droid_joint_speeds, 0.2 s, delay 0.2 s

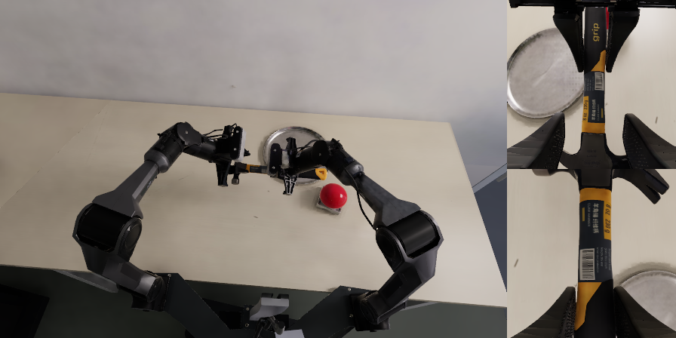R joints 23 102 -77 27 46 -78, 344 -20 181, 22 50 -84, 97 -1 25, 27. L joints -16 94 -72 -47 57 102, 329 70 237, 20 -67 -71, -96 1 -27, 44. Camera -112 27 959, 50 2 -86, 8 -100 2

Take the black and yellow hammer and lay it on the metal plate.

[0.00, 0.00, 0.00, 0.00, 0.00, 0.00, 1.00, -0.08, 0.21, 0.01, -0.09, -0.11, 0.11, 0.57]
